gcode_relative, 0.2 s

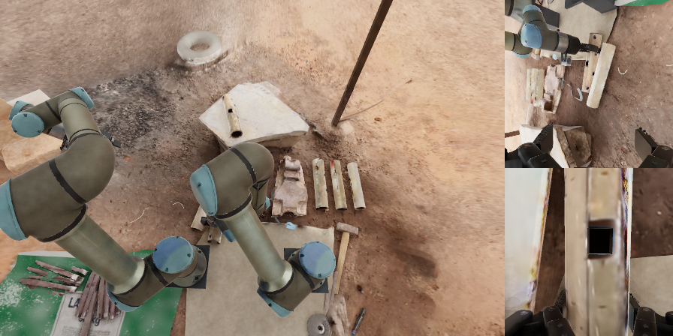R 210 154 27, -1 7 -100, -10 -99 -7, 60. L 389 531 414, 0 -71 -71, -7 71 -70, 87. Camera -175 -24 1287, 50 1 -87, 3 -100 1

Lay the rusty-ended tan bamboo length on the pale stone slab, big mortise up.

T1 G91 G1 X0.0 Y-0.1 Z0.4 A0.0 B0.0 C0.0 S19.8
T2 G91 G1 X0.0 Y0.0 Z0.0 A0.0 B0.0 C0.0 S87.6
